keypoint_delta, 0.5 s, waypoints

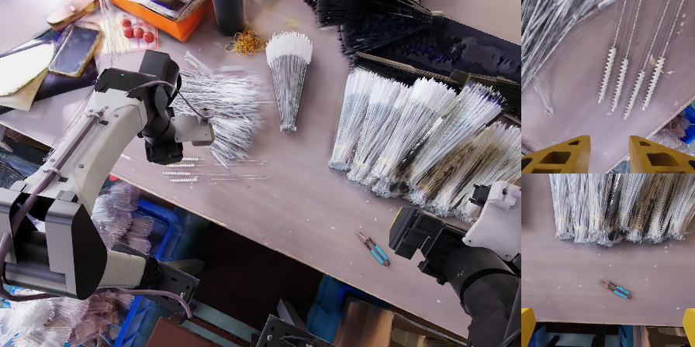R 257 455 22, 20 86 48, 92 0 -38, 94. L -184 691 215, -1 100 -5, 23 -5 -97, 23. Camera 784, 1 97 23, 100 -1 0

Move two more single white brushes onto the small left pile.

R500500500 L554511463493502504509499516
